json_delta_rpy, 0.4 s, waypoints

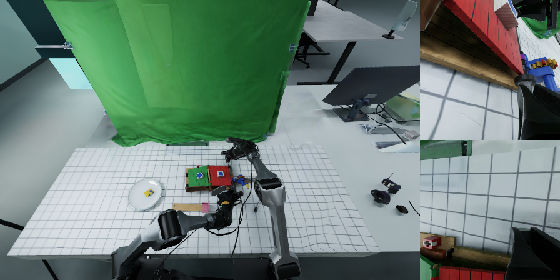R 545 -128 42, 30 37 -88, 13 -93 -34, 16. L 337 -143 40, 83 -29 -48, 11 -76 64, 12. Camera -58 -43 899, 65 2 -76, 2 -100 -1

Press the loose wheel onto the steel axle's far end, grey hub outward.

{"right": {"position": {"x": -9.7, "y": -2.5, "z": -3.4}, "rotation": {"roll": -0.1, "pitch": 0.6, "yaw": 0.0}, "grip": 0.00}, "left": {"rotation": {"roll": 0.1, "pitch": 0.0, "yaw": 0.0}, "grip": 0.00}}
